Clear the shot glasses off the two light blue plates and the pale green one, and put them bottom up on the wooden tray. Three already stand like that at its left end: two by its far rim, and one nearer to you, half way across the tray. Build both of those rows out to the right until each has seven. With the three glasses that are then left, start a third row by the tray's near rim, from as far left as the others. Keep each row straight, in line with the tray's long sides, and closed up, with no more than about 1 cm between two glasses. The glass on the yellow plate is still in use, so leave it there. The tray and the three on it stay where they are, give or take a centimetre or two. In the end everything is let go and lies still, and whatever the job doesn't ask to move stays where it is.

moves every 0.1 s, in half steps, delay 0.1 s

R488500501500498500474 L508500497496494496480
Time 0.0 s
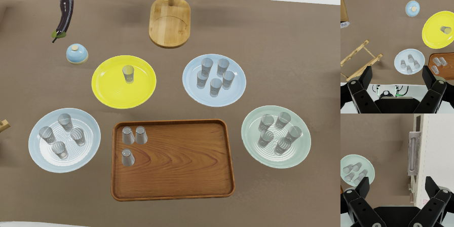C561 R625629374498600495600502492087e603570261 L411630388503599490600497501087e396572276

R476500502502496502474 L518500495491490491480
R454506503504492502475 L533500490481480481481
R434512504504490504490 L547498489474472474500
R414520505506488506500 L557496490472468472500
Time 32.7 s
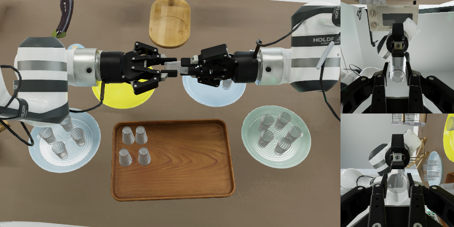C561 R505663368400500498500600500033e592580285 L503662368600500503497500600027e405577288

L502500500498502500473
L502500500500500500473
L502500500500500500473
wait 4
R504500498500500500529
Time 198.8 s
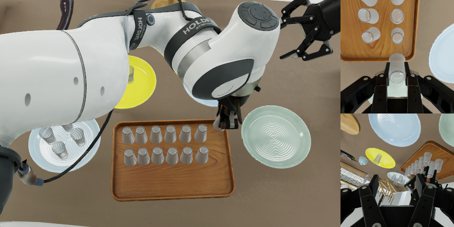C561 R558654377430571497537534414062e600571265 L531687346499600500496500600027e434586284

L504500502
L504500502
L504500502
L504500502
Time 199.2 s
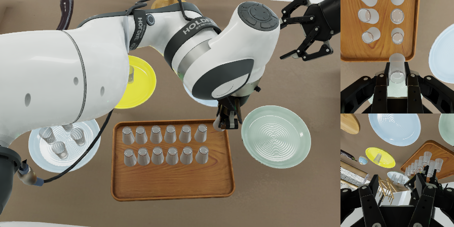C561 R558654377430571497537534413062e600571264 L531687346499600500496500600027e434586284

L504500502
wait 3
L502518502
L502534502
L502552500
L502566502
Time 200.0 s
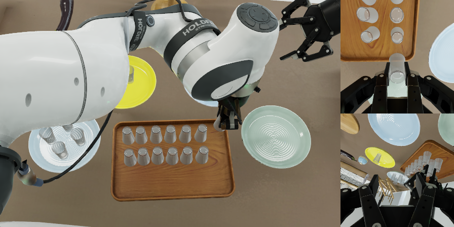C561 R558654376430571497537534413062e600571264 L532689346500600500496500600027e434587285

L502570504
L502568506
L502558506
L500546506e522516501
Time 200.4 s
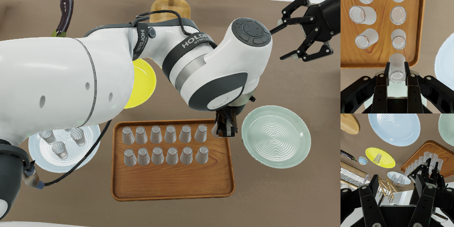C561 R558654377430571498537534413062e600571264 L531697345500600500496500600027e436588285

L498534506e520510495
L498526504
L502518498
L504514494
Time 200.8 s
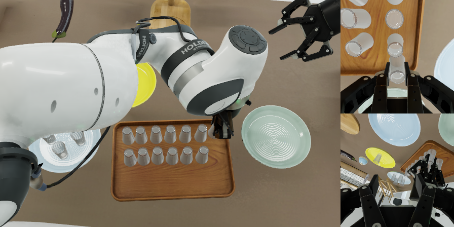C561 R558654377430571498537534413062e600571264 L530701347499600502495498600027e437589285

L504512494
L504510494
L504510494
L506508494
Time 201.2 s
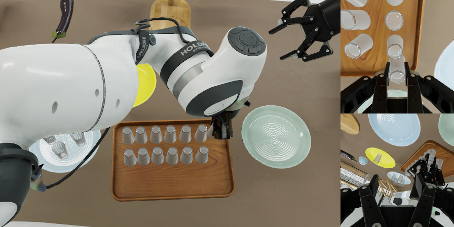C561 R558654377430571498537534413062e600571264 L529701347499600502495498600027e437589285

L506508494
L506508494
L504508494496502498524
L504506496498500498524
L504506498500500500524
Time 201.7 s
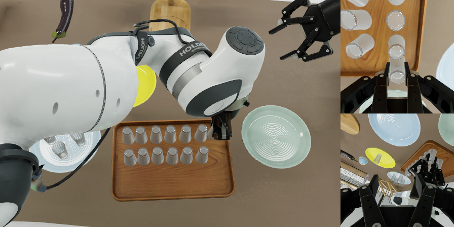C561 R558654377430571498537534413062e600571264 L530702346500600500496500600035e437589285

L504504500500500500515
L502502502
hold
L502502504
